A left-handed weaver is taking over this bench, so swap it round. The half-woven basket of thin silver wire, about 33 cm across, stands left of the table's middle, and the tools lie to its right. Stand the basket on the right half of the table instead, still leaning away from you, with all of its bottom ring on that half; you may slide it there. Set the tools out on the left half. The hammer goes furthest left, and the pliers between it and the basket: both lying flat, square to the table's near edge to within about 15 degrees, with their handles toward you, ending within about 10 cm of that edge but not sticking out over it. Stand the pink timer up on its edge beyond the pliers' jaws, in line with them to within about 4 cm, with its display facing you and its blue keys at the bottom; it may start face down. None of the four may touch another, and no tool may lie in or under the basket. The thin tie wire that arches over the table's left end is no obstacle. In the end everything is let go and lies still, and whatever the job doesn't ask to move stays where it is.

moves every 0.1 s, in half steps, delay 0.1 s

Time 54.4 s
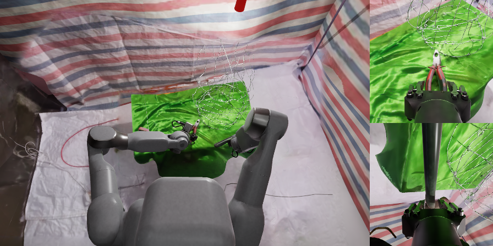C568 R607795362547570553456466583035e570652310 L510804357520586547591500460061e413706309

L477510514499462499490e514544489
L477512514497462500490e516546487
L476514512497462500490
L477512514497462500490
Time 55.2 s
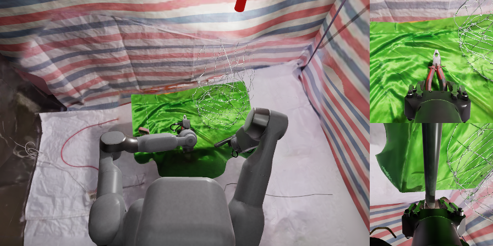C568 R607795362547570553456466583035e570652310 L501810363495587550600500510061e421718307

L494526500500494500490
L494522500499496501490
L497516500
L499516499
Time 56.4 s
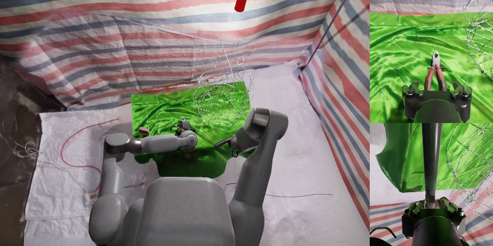C568 R607795362547570553456466583035e570652310 L501816364493586550599499514086e424720307

L497506494
L496506496
L496506496
L496506496
L496506496
L497506494
L497504494
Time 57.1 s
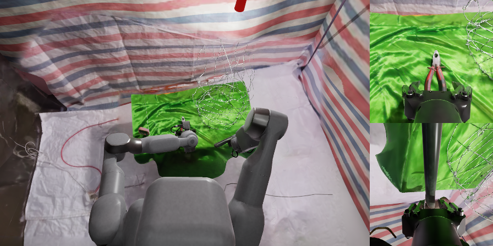C568 R607795362547570553456466583035e569652310 L501817364493586550599499514086e424720307

L499502496
L497502497
L497502497
L497502497
L500502497
L500502497
L497502497
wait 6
R487480496497496500490 L499482493
R473460490497492500490 L499462487
R454434484497488503490 L475446486504508499500
R445420475496486504490 L448438484507512499500
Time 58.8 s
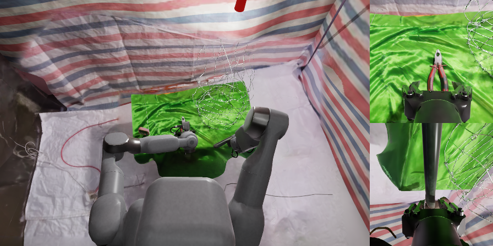C568 R602788360544571555452467581035e567644307 L499811361494586550599500512086e419717306

R442426478496486504490 L428456486508512500500
R446442482497486503490e493436462 L434474486507514499500
R448452484497486503490e502446462 L432486488507512499500
R465470490497492503490 L455488494506508500500
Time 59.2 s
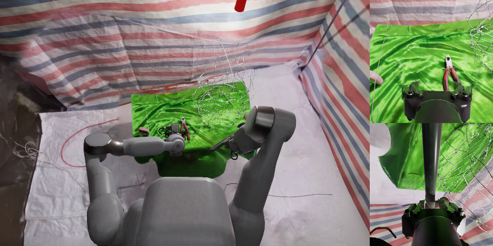C568 R591775357537573557444468577035e563631301 L483805359498583555600499504086e403711303

R455474497497490503490 L456488492506508500500
R439474498497486503490 L446484494508512500500
R425468501497482506490e500466472 L425486492507512501500
R451480498499490504490e517478478 L455490491504508501500
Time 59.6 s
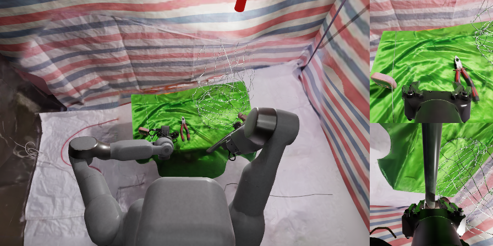C568 R581769356530575559438469572035e561624296 L472803358502581559600500496086e391707297

R452488502499490504490 L455488494506506500500
R436494506497486503490 L448484492507510499500
R418492510499482504490 L424484491507510501500e429478436
R445494506499488504490e513496493 L453488492506508500500e454490453
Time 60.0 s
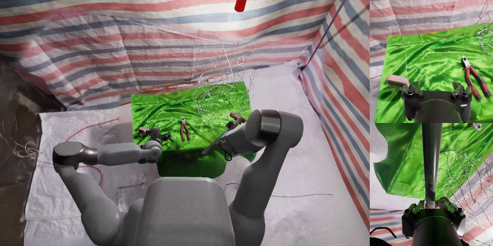C568 R569767358523576560432468567035e561622294 L461800357506578563599501490086e380702288

R449502508499488504490e520502497 L455490491506508500500
R440506513499488504490 L448486492508512500500
R419508517499482504490 L424488491507510501500
R446504514499488504490 L451492492504506501500
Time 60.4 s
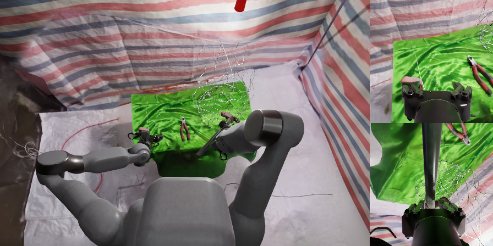C568 R560768359517578561428468562035e561622294 L452798355510575565599501484086e372698279

R450508515499490504490e510512510 L453492495504506501500
R439514520500486503490e510520516 L451492495506510500500
R421516525500484506490 L425494495507508501500e461480426
R449510516500490503490 L451496498504506501500e475492449
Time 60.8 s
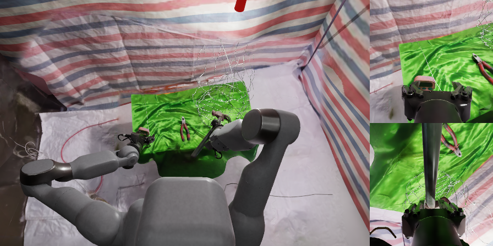C568 R547771362509579561423467554035e560625297 L440796354514572568597503476086e365693268

R450510518500490503490 L469508502503502500500
R440516522500486503490e510526519 L483514511504504499500
R425520526499482504490e512534521 L473522512
R452512519500492506490 L479518507
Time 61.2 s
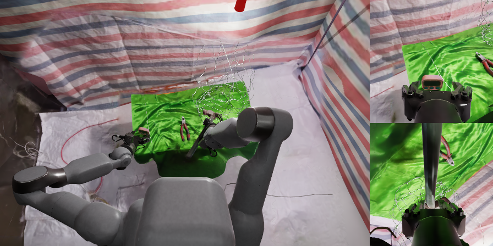C568 R536774365502579561418466547035e558629301 L435798355516571569597503474086e362693263

R453514521501492504490 L490508504
R440520522500488503490
R425522529500484503490e501538524
R449512522501488504490e521532516
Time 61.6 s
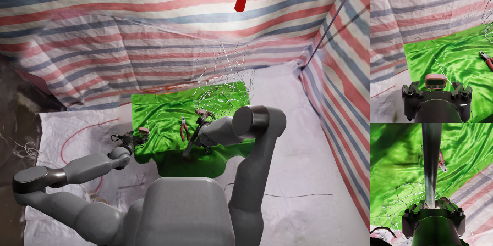C568 R527777369497579561416465542035e557633304 L434799356516571569597503475086e362693262

R454514522501492504490
R446520528500490503490
R425522532501484504490e501546524
R450512523503490503490e524540516
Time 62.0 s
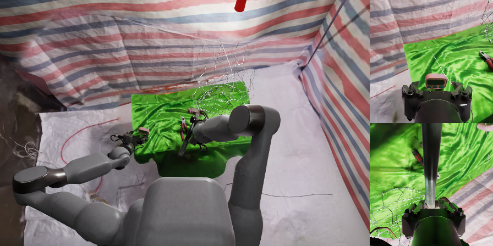C568 R516781373491579560413464534035e557640307 L434799356516571569597503475086e362693262

R459516524501492504490
R446520530503488503490
R430522537503486503490
R449512525503490503490e514544514
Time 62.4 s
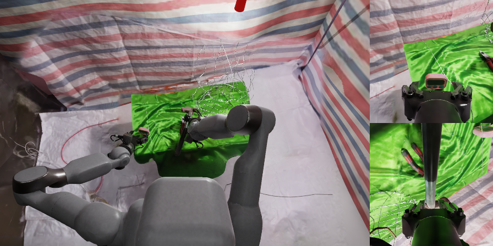C568 R505787378484578560411462526035e557649311 L434799356516571569597503475086e362693262

R456514529503492503490e527550513
R451522536503492503490
R436524540504486501490
R452510528504490501490e506544511
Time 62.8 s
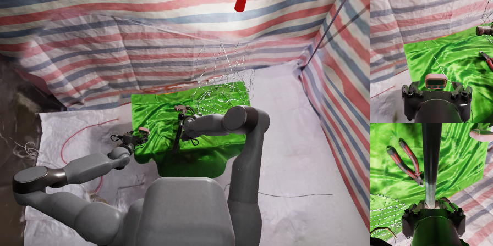C568 R495791384479577560409462518035e556658314 L434799356516571569597503475086e362693262

R460512533504492501490e515552510
R454522542504492501490
R443526547506488500490
R456512532504490501490e501550507
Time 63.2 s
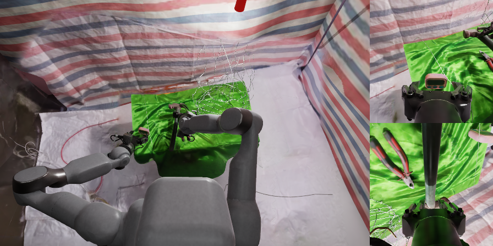C568 R488795389476576560408462511035e555666316 L434799356516571569597503475086e362693262

R464512538506492500490e510558504
R463522548507492499490
R450528552509490497490
R460514536506492500490e490552501
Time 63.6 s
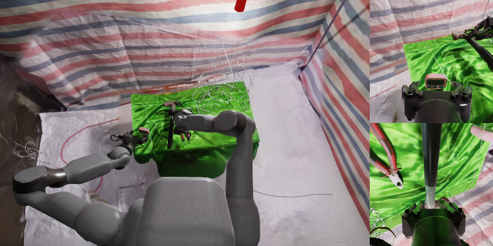C568 R480800396473574561407463503035e552677318 L434799356516571569597503475086e362693262

R474520539507494499490e501562499
R478526546507496499490
R471528542506494497490
R473516532504494499490
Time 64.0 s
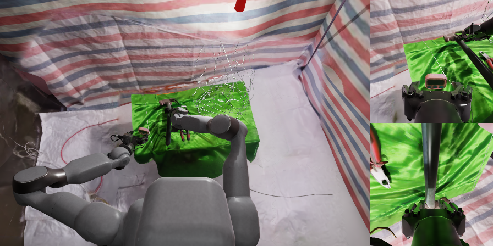C568 R472806404470572563406465495035e548689317 L434799356516571569597503475086e362693262

R488518525504498499490e501550493
R497520520e511554492
R497522511501500501490
R497514511
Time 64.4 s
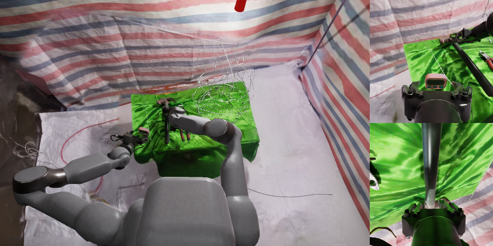C568 R470811407469571564406466492035e545697316 L434799356516571569597503475086e362693262

R496508513
R496510507e507532493
R500512506e514536492
R503512503
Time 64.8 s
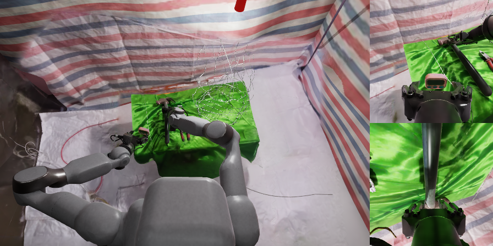C568 R469813408469570564406467490035e545701315 L434799356516571569597503475086e362693262

R506510506
R503502506500500500516
R500502503500500500516
R500502500500500500514e506510497
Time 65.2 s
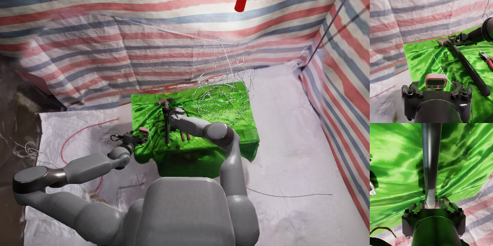C568 R470814409469570564406466491044e546704314 L434799356516571569597503475086e362693262

R500502497499500499505e506510497
R503508494
R503508494
R503508494
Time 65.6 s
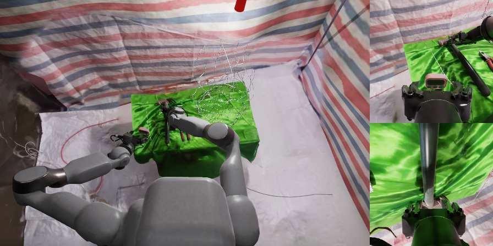C568 R469813409469570565406467491049e546705314 L434799356516571569597503475086e362693262

R504508496
R504508496
R503504497
R501504496
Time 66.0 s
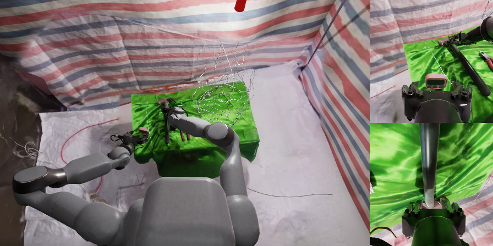C568 R469814409469570564406467491049e546705314 L434799356516571569597503475086e362693262

R501504496
R503504497
R503504497
R503504497
R503504497
R503504497
R500504497
R500502497
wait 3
L503516509501500501500
L505532517504498501500
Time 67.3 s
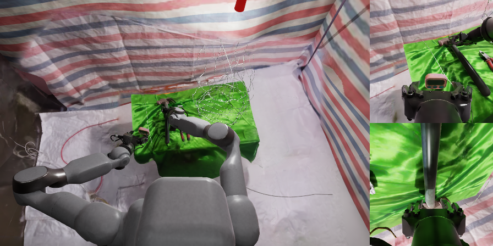C568 R469814409469570564406467491049e546705314 L434800357516570569597503475086e363694264

L505544520
L503550517
L500540517
L498532513
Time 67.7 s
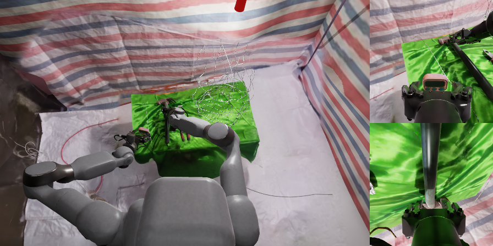C568 R469814409469570564406467491049e546705314 L435807360515569570597504475086e366698268

L500524508
L500520506
L499512501500498500460
L497504500500498500460
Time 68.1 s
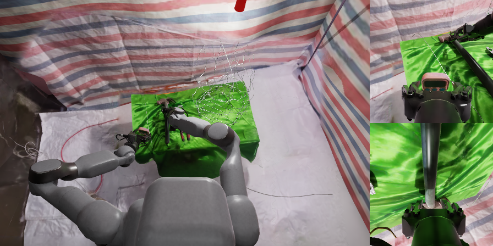C568 R469814409469570564406467491049e546705314 L435811362515569571597504476081e367700271

L500502497500500500460
L500502497500500500460
L500502497500500500460
L499502499500500500460
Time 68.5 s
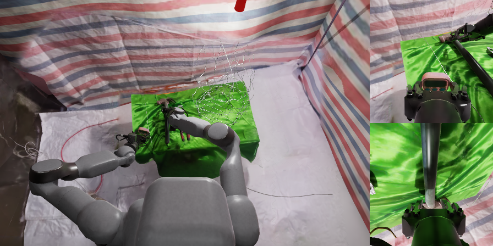C568 R469814409469570564406467491049e546705314 L435812362514569571597504476070e367701271

L499490499
L500478497
L504458501
L507446507
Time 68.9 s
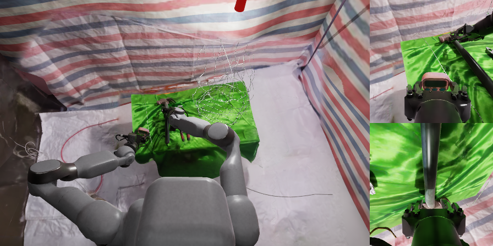C568 R469814409469570564406467491049e546705314 L435810361514570570597504476070e367700270

L520444517503498497490e494496491
L529452522504496499490e501508501
L524472513
L514490503
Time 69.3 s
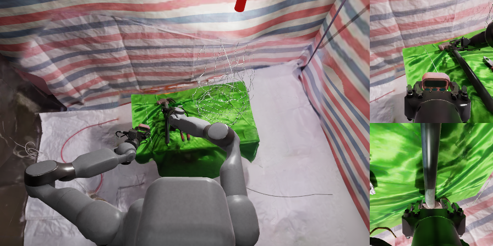C568 R469814409469570564406467491049e546705314 L438801364513568572597505478070e366699269

hold
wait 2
R509484492
R514468483
R527454473501500501510
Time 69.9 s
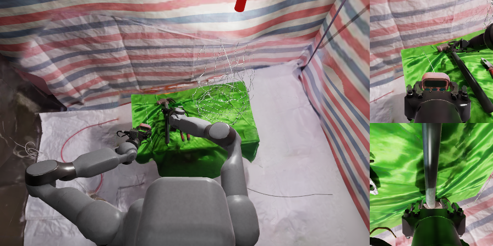C568 R471813407470571564406467492049e549703314 L439800365513568572597504478070e366699270

R532452464500500503510e578470500
R530460462499498501507e574480492
R532466461499498501512 L510494507
R536466457500498503510 L520488514501498499490
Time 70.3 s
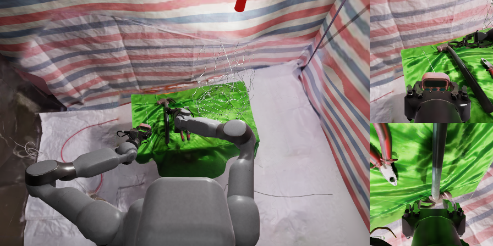C568 R479805402470571564406467492059e563697314 L439800364513569572597504478070e367699270

R547466457501500501507 L528482520
R530482471 L517486514
R526484466499498499510 L528492523504496499490
R540478461500498500510 L545496534507494499490
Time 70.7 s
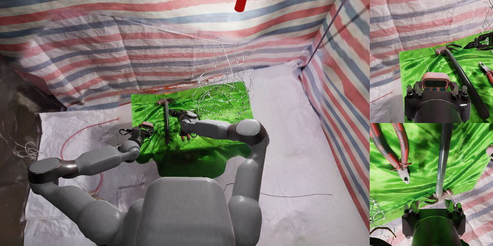C568 R486798394469570564406466491070e575691312 L443798368512568573598504480070e369701274

R558474460500500500507e571480473 L563496539509496497490
R533486471e545494481 L535500524
R526482469499500501510 L535502524503496497490
R536476462500498500510 L545502534506492497490
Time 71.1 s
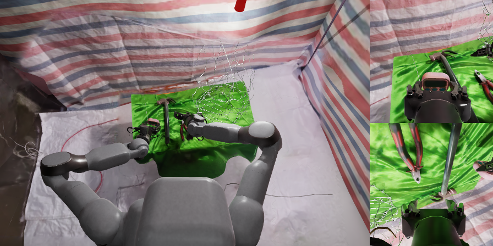C568 R495794387469570564406466491079e585687308 L452798374510565576599504483070e376706281

R557472461500500500508 L565498543506494497490e552546539
R533486471 L541500527e531532520
R530484471 L536500529504494499490
R541478462 L545502534507492499490
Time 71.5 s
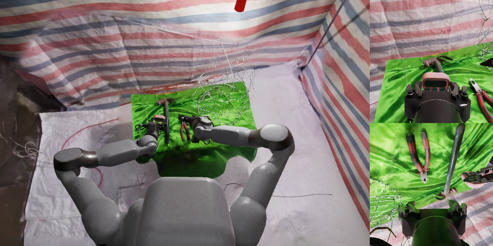C568 R503790381468570564406466491087e594683302 L461797380507562578599503488070e384712287

R558474460 L565500540509494497490
R533486471 L535500527504496499490
R530484471 L535504527503494500490
R543478464 L546506536504492499490
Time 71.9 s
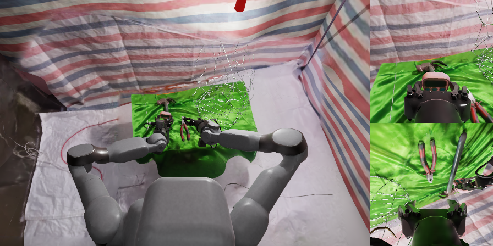C568 R511786376469570564406466491087e602680297 L471797386506559580600502491070e392717292

R559476457e559488443 L567506540506494497490
R531486469e536498462 L535504527504494499490e542528512
R529484469 L532508527506494500490e545530509
R537476464 L543514533506492500490
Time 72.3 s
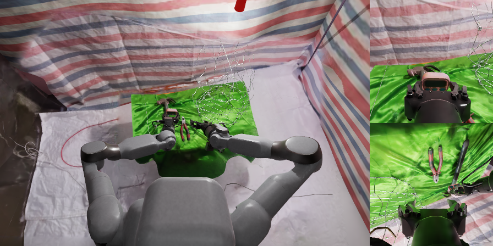C568 R521781369469570564406466491087e612677287 L480799393502556583600502496070e404722297

R554474458 L563514539504492499490
R530486471 L536508526503496500490
R530484471 L522514523503496500490
R541478462 L525524526504494499490
